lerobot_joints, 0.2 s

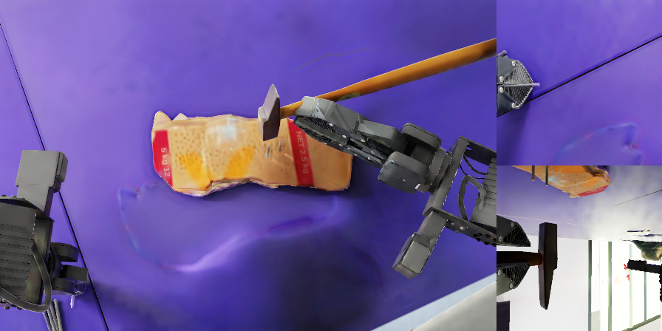R joints 5 -63 47 -113 50 9 -32, 392 -131 164, 77 64 0, 0 0 100, 21. L joints -55 50 -74 -94 119 69 54, 347 224 14, 0 0 -100, -44 -90 0, 2. Camera 152 52 847, 29 -13 -95, -40 -92 0
{"right_j1.pos": 5.0, "right_j2.pos": -63.0, "right_j3.pos": 46.8, "right_j4.pos": -113.3, "right_j5.pos": 49.9, "right_j6.pos": 9.3, "right_j7.pos": -31.6, "right_grip.pos": 19, "left_j1.pos": -54.6, "left_j2.pos": 49.5, "left_j3.pos": -73.7, "left_j4.pos": -94.2, "left_j5.pos": 119.1, "left_j6.pos": 69.4, "left_j7.pos": 54.1, "left_grip.pos": 2}

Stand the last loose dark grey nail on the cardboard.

{"right_j1.pos": 5.0, "right_j2.pos": -63.0, "right_j3.pos": 46.8, "right_j4.pos": -113.3, "right_j5.pos": 49.9, "right_j6.pos": 9.3, "right_j7.pos": -31.6, "right_grip.pos": 0, "left_j1.pos": -55.7, "left_j2.pos": 51.5, "left_j3.pos": -73.2, "left_j4.pos": -97.3, "left_j5.pos": 123.7, "left_j6.pos": 69.3, "left_j7.pos": 57.3, "left_grip.pos": 0}
